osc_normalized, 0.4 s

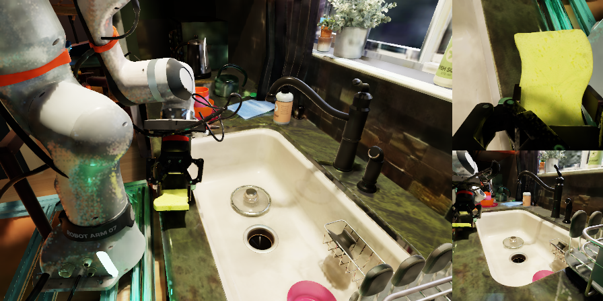R 145 54 30, -16 -67 -73, -98 18 4, 68. Camera 163 -428 454, 19 83 -52, 97 -23 0

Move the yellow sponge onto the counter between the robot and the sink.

[-0.003, -0.009, -0.062, -0.004, 0.000, -0.004, 0.36]
